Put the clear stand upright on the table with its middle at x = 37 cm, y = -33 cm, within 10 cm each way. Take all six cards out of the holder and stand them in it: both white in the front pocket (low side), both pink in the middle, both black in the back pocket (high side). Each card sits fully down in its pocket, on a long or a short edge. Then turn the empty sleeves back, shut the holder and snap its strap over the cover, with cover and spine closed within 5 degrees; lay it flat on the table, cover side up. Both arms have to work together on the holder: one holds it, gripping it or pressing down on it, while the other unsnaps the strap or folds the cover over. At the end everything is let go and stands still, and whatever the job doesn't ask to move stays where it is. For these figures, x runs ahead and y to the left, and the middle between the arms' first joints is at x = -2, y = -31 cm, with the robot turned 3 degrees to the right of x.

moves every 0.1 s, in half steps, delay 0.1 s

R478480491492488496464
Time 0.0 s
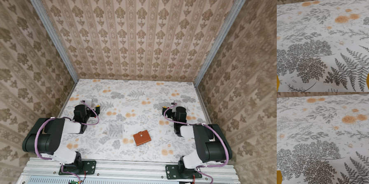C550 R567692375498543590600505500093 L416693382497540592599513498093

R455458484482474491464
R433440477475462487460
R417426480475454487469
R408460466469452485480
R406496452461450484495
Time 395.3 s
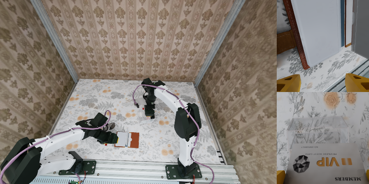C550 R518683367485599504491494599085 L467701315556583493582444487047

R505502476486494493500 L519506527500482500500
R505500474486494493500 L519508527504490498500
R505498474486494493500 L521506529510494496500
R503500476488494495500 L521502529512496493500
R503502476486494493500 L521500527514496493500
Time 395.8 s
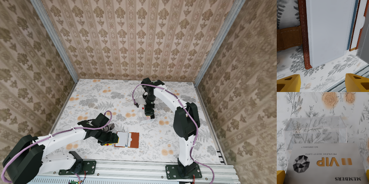C550 R517683368485599504491495599085 L467702315554584492584446496047

R503502478486494493500 L519500525512498493500
R501502480488494495500 L517500525512498493500
R501502478488494495500 L515500523512498493500
R501502478488494495500 L515500523512498493500
R501502478488494495500 L515500523512498493500
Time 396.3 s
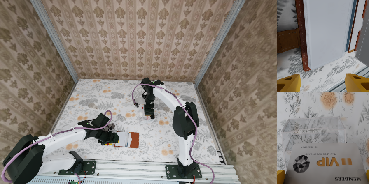C550 R517684368485599504491495600085 L467702315554584493584446496047

R501500478488494495500 L515500523512498493500
R501498478488494495500 L515500525512498493500
R503496478488494495500 L515500523512498493500
R503498476488494495500 L515498523512498493500
R503498474488494495500 L515498523512498493500
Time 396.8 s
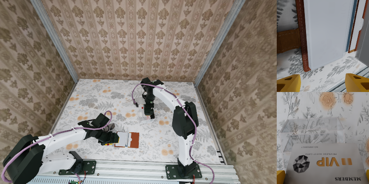C550 R517684369485599504491495600085 L467703315554584493584446496047

R505500474488494495500 L515498523512498493500
R505500474488494495500 L515498523512498493500
R505500472488494495500 L515498523510498494500
R505500474488494495500 L515498523510498496500
R505500474488494495500 L513498519508498496500
R505500474488494495500 L511498518508498496500
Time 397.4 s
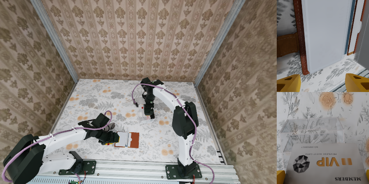C550 R517684369485599504491495600085 L468703316555583494583445496047

R505498474488494495500 L511498516508500496500
R505500472488494495500 L511498514508500496500
R503498474488494495500 L509498514506500496500
R503498476488494495500 L509498514506500496500
R503500476488494495500 L509498514506500496500
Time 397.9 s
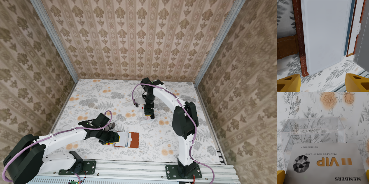C550 R517684368485599503491495599085 L468703316555583495583445496047

R503500476488496495500 L509498514506500496500
R503500476488496495500 L509498512506500498500
R503500476488496495500 L509498512506500496500
R503498476490496494500 L509498514506500496500
R505498476490496494500 L509498514506500496500
R505498476490496494500 L509498514506500496500
R505498476490496494500 L509498512506500496500
R505498476490496494500 L511498512506500496500
R505498476490496494500 L509498512
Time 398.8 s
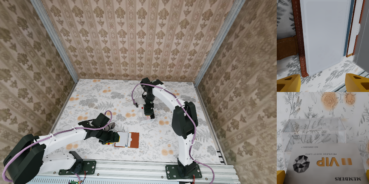C550 R517684368486599502490496599085 L468703317555583495583444495047

R505498480490496496500 L506500510
R505498486492498496500 L506500508
R504502490494500498500 L506498508
R504502494 L506498508
R502504494 L506498508
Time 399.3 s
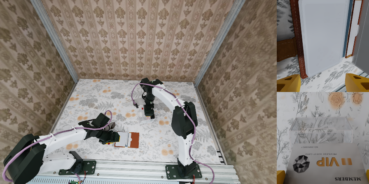C550 R517684366487599499489499599085 L469703317556583496583444495047

R502504494 L504498508
R502502496 L506498508
R502502496 L504500508
R502502496 L504500506
R502502496 L504500506
R502502496 L504500506
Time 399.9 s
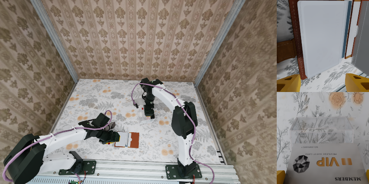C550 R517684366488599499489500599085 L469703317556583496583444495047

R502502496 L504500506
L502500506
L502500504
L502500504
L504500504
L502500504
L502500506
L502500506
L504498506
L504500504
L502500504
L502500506
L502500504
L504498506
L504500504
L502500506
L502498506
L502498504
L504500504
L504498504
L502498506
L502500504
L504500504
L504500504
R496514500 L504506506
R494526498 L506514508
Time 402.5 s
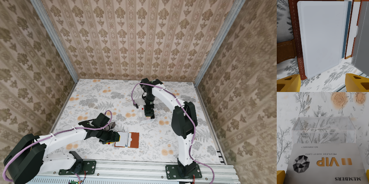C550 R517684365488599498488501599085 L469703317556583496582444495047

R492538498 L508520510502502500500
R488546499 L511522512
R484544503 L511512512
R480540507 L510504510506502498500
R480534507 L508498508506502496500
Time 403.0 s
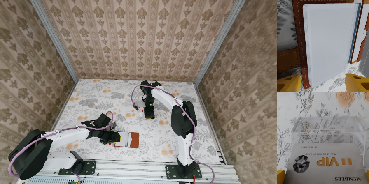C550 R517690364489599496488503599085 L469706318555583495583445495047

R482526505 L506498506
R484522503 L504500504
R484524503 L504500504
R484526501 L504500504
R486528501 L504498504
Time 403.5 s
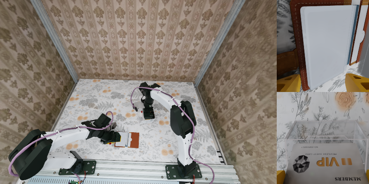C550 R516693365488599497488502599085 L470706318556583496583444495047

R486526501 L504498504
R488518503 L504498504
R488514503 L504500504
R490512500 L504500504
R490512500 L504500502
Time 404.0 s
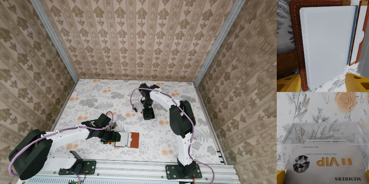C550 R515695365488599497488502599085 L470706319556583496582444494047

R490510498
R490510498
R490510498
R492510498
R492510498
R492508498
R494506500
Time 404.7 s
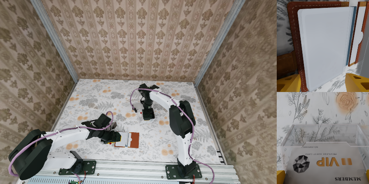C550 R515695365488599497488502599085 L470706319557582497582443494047

R494506500
R494506500
R494506500
R494506500
R494506500
R494506500
R496506500
R498504500
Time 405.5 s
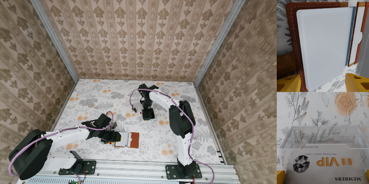C550 R514696365488599497488501599085 L470706319557582497582443494047

hold
hold
hold
hold
R500500500500500500514
R500500500500500500508
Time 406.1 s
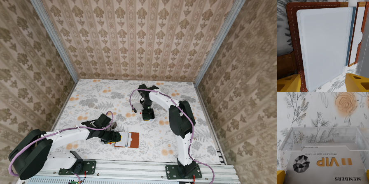C550 R514696365487599498489501599086 L470706319557582497582443494048

R500500500500500500506
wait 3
R500492502
R498482502
R498474504
R496466504
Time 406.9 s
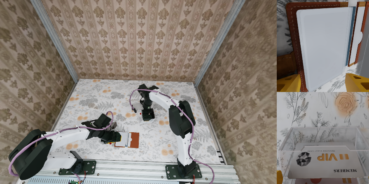C550 R514696365487599498489501599092 L470706319557582497582443493048

R496466504
R498472502
R500478498
R502480498
R500480500
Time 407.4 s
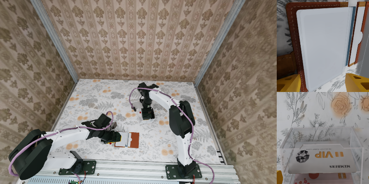C550 R514693366487599498489500599092 L470706319557582497582443493048

R500480500
R500472500500498504500
R500466498498500508500
R500456498499498514500
R502450498499498518500
